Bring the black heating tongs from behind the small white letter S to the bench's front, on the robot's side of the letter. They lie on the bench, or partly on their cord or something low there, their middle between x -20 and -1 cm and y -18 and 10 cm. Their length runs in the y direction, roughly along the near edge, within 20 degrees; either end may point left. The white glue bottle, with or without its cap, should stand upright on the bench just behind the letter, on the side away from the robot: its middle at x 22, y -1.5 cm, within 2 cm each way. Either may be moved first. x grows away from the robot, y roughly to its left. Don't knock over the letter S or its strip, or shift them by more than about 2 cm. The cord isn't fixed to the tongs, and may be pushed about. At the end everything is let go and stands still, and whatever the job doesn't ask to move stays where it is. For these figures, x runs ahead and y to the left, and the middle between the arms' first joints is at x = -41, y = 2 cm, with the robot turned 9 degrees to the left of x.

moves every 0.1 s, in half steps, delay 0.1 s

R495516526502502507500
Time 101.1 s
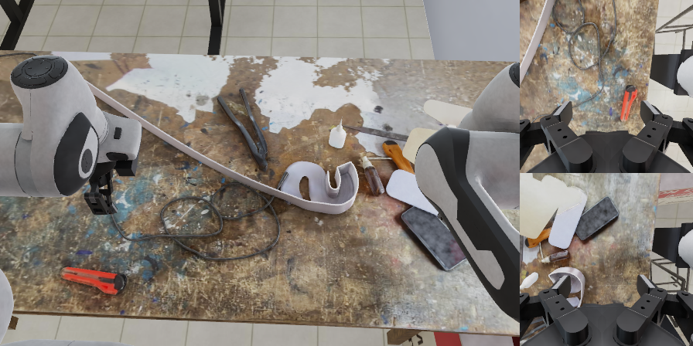C561 R583685341498600504496504400085e578605220 L431689347501600501498501400085e428604228

R493532550505506514500
R490554580505508520500
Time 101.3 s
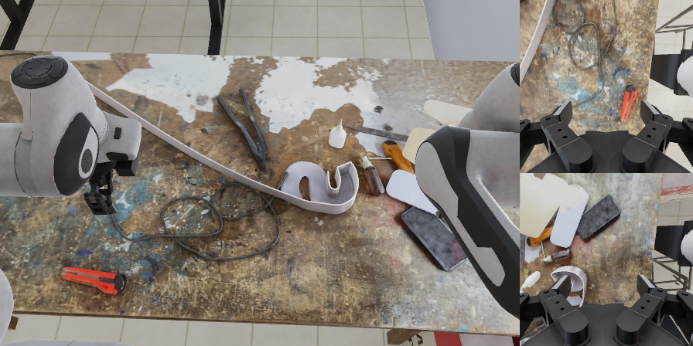C561 R582688346494600506493506400085e579603224 L431689347501600501498501400085e428604228

R487558594504508522500
R482558603506510524500
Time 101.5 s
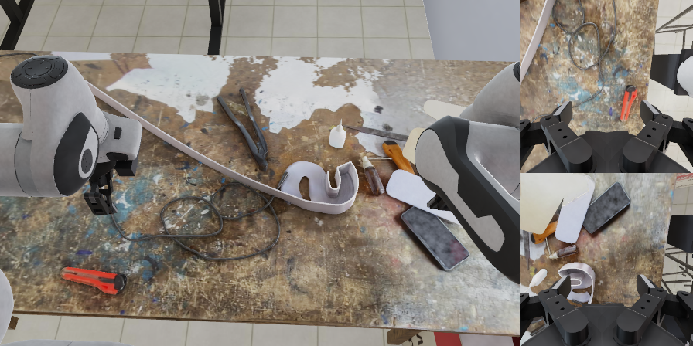C561 R581694355486599508489507401085e581599235 L431689347501600501498501400085e428604228

R483560601508510525500
R485562602508510525500
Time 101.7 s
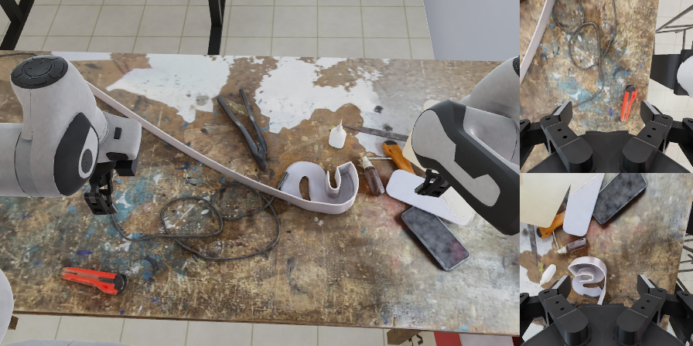C561 R580701366478597511484508402085e582597247 L431689347501600501498501400085e428604228

R485562602508510525500
R484560605508510525500
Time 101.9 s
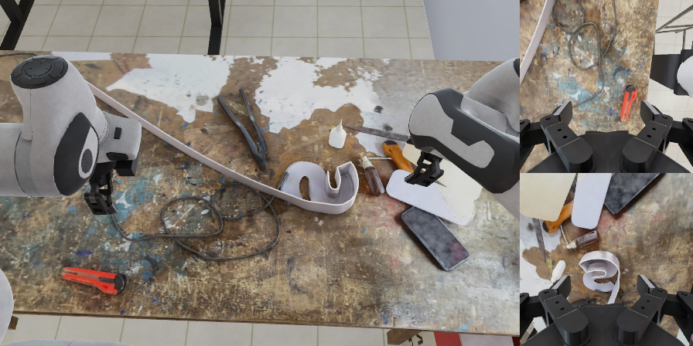C561 R578707375470594515480509402085e583597260 L431689347501600501498501400085e428604228

R486560606509510527500
R484560603509508527500
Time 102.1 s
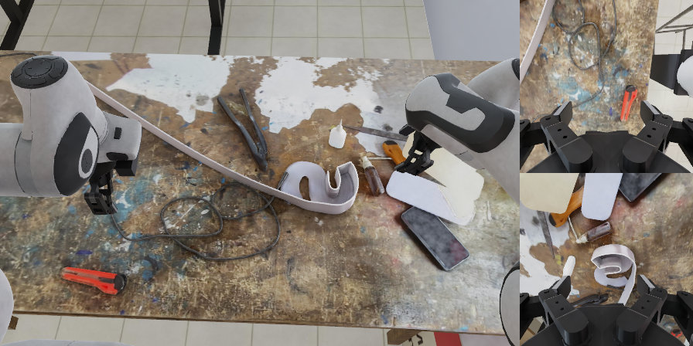C561 R576714386462591519475510404085e582598273 L431689347501600501498501400085e428604228

R484560603508508525500
R476566597508510525500
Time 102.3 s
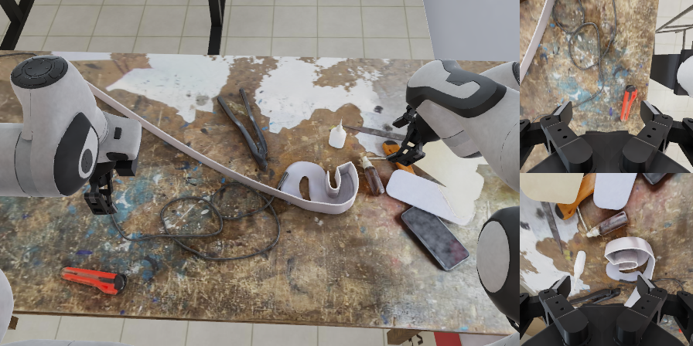C561 R575720396455586523471510405085e581602286 L431689347501600501498501400085e428604228

R470570593508510525500
R465572575508508523500
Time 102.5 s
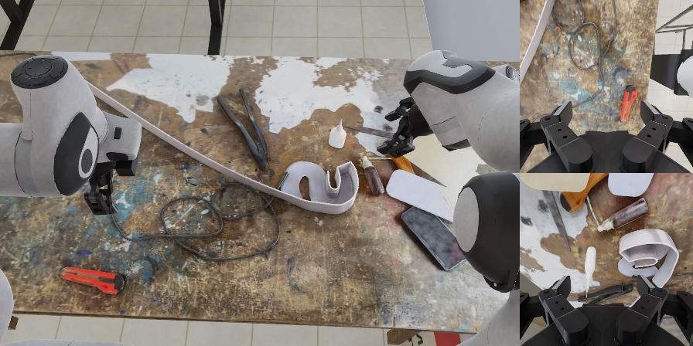C561 R572727405448581527466509406085e580607297 L431689347501600501498501400085e428604228

R462568564505506518500
R463550544504504509500
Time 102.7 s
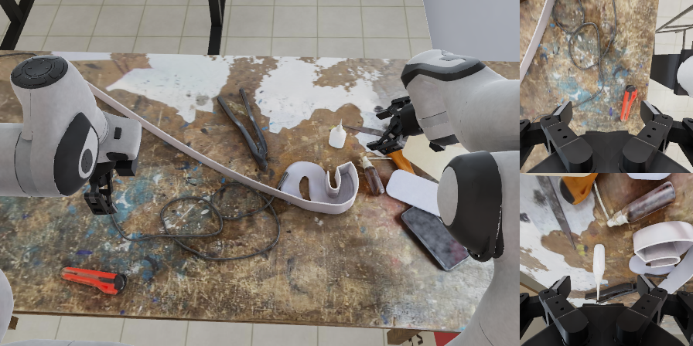C561 R568735412444577529463509407085e579612305 L431689347501600501498501400085e428604228

R471540529
R486518515
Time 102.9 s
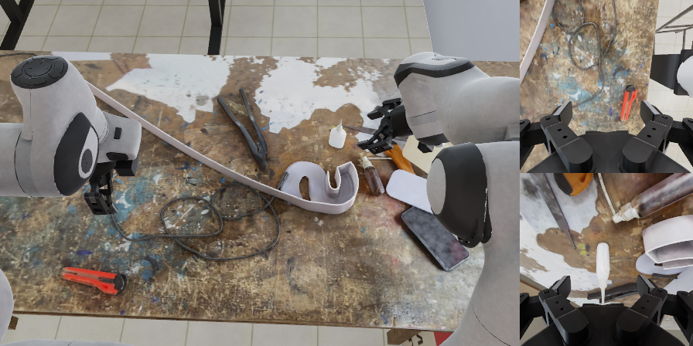C561 R565738414443577530463509408085e579615309 L431689347501600501498501400085e428604228

R495506505
hold
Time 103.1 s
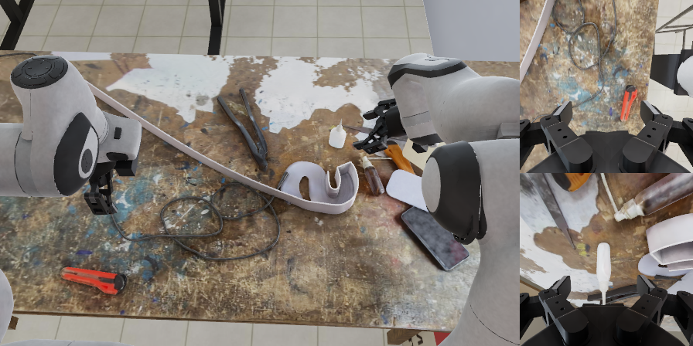C561 R564740416443577530463509408085e578616310 L431689347501600501498501400085e428604228

hold
hold
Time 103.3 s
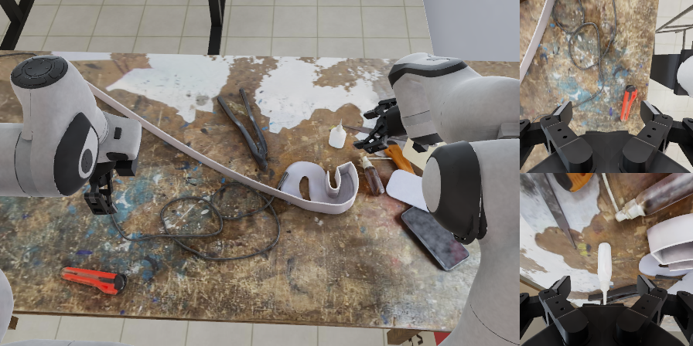C561 R564740416443577530463509408085e578616310 L431689347501600501498501400085e428604228

hold
R483516508
R469532516
R458550526500500500492
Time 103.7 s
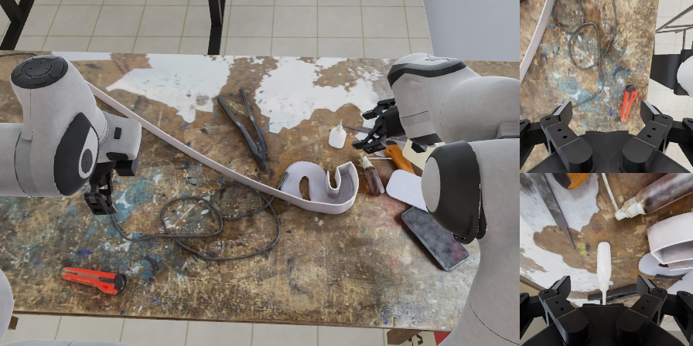C561 R561742417443576530463509408085e577618312 L431689347501600501498501400085e428604228

R459554528500500500492
R466546526502500501476
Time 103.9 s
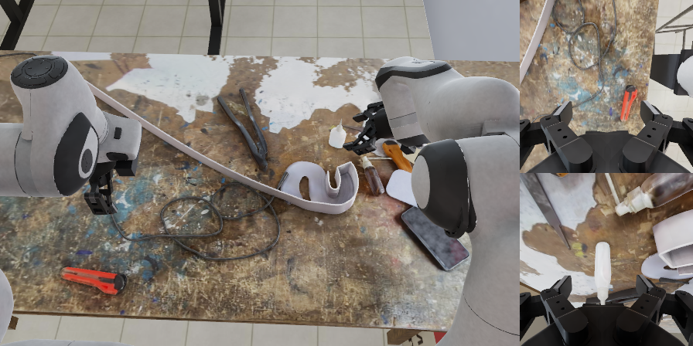C561 R556748419443576530463508407077e576622316 L431689347501600501498501400085e428604228

R471540523502502499481
R477530516501502498475
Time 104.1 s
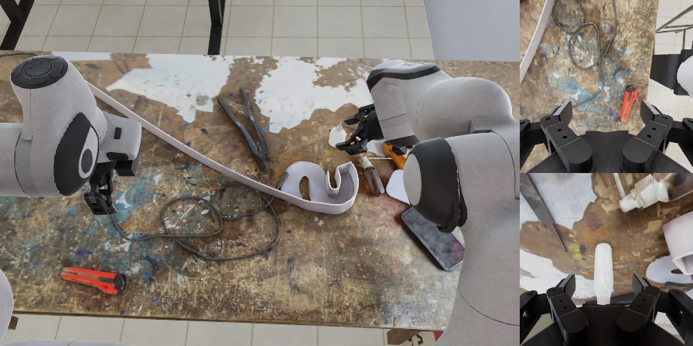C561 R554752421443576531463509408064e575625318 L431689347501600501498501400085e428604228

R482524512500500500484
R494510509500500500460
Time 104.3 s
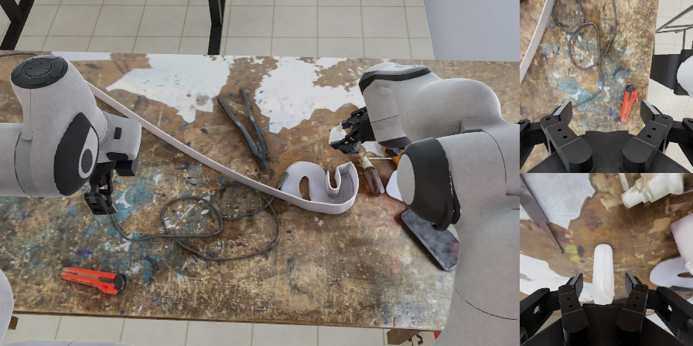C561 R551755422443576530463509408048e574627320 L431689347501600501498501400085e428604228

R500504506500500500460
R499500502500500500460
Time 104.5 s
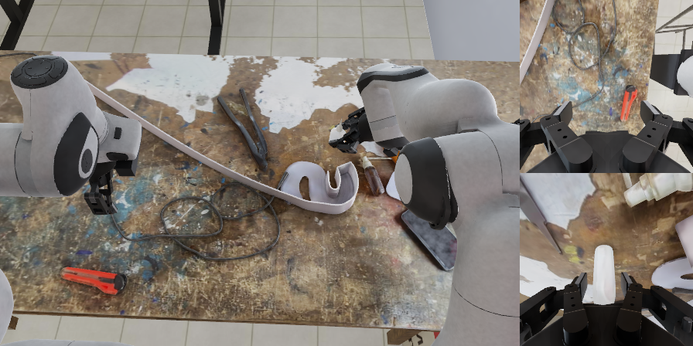C561 R551755423443576531463509408035e574627320 L431689347501600501498501400085e428604228

R500502500500500500465
R500502500500500500475
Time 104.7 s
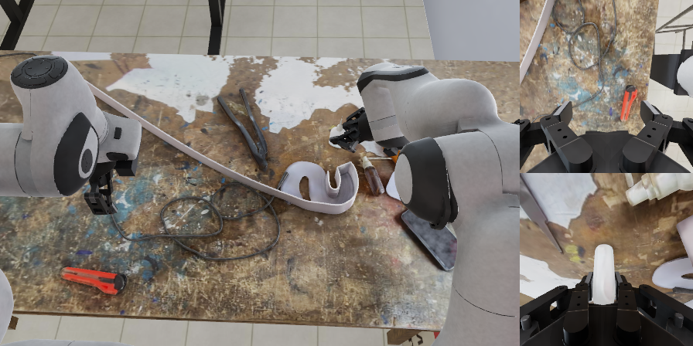C561 R551755423443576531463509408025e574627320 L431689347501600501498501400085e428604228

R500502500500500500475
R495484495500500500475
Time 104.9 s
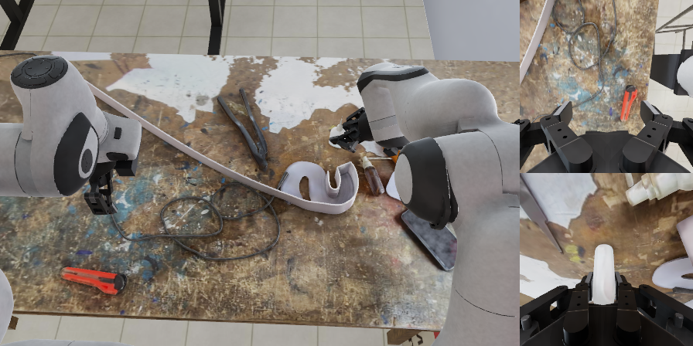C561 R551755423443576531463509408025e574627320 L431689347501600501498501400085e428604228

R492466492
R476464473
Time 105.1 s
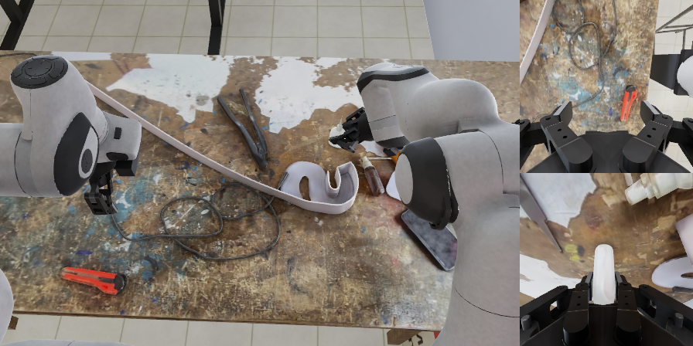C561 R550753422443576531463509408025e574626319 L431689347501600501498501400085e428604228

R464478457
R461508452
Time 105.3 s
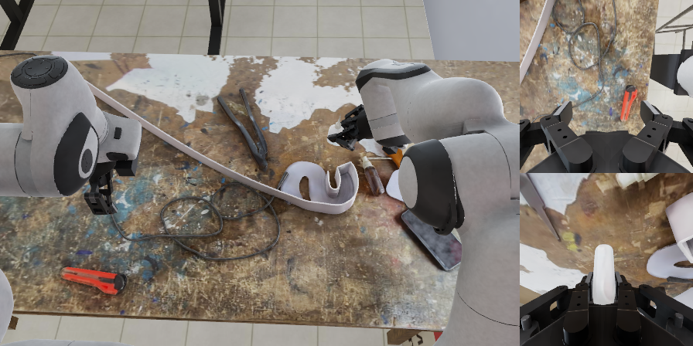C561 R547750418443576530463509408025e573623316 L431689347501600501498501400085e428604228

R470518465
R487520486
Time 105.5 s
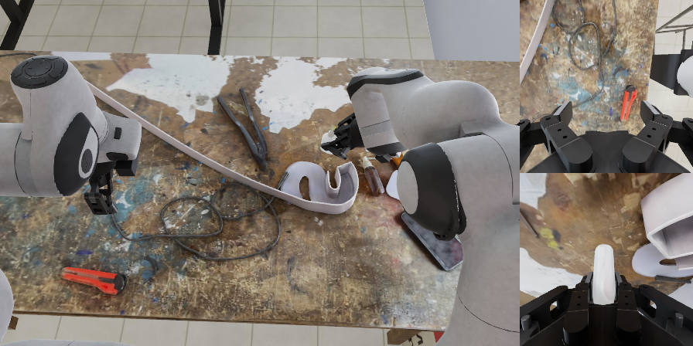C561 R543752414443577530463509408025e572622315 L431689347501600501498501400085e428604228

R497522495
R499518502
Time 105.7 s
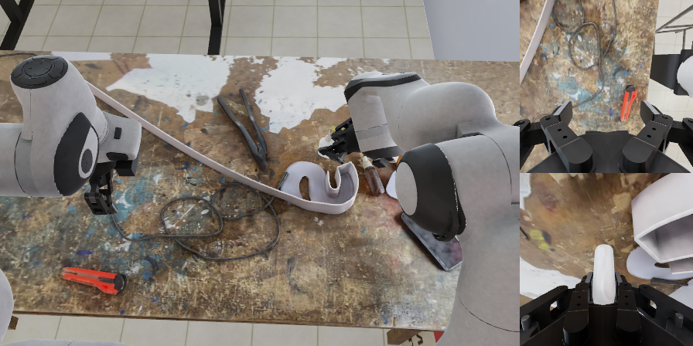C561 R543754413443576530463509408025e571622316 L431689347501600501498501400085e428604228

R499510504
R499502504
